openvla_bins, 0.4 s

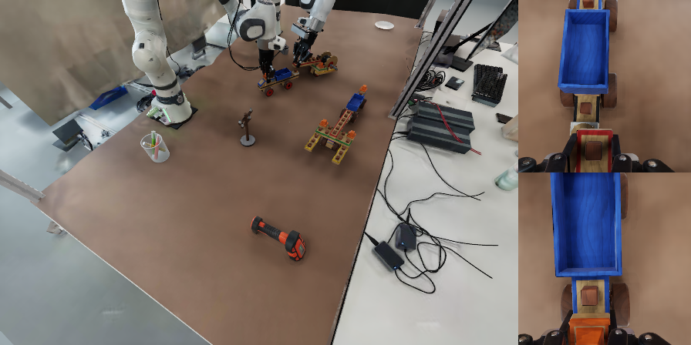R 44 -509 1168, 5 54 84, 48 72 -50, 32. L 211 -615 1210, -35 67 65, -51 -72 47, 32. Camera 765, -2 -56 -83

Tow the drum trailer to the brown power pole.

128 128 128 130 128 128 0 128 128 128 128 129 128 0
